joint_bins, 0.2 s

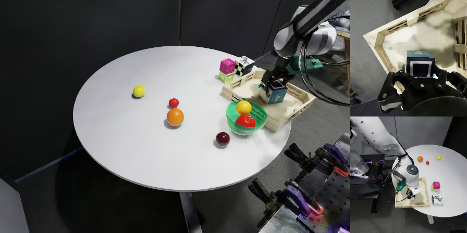R joints -28 34 -3 -118 3 151 -9, 509 -300 57, 0 0 -100, 38 92 0, 88. Camera 215 512 603, 55 -45 -70, -62 -78 1

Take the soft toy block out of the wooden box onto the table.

127 128 128 129 128 127 128 255
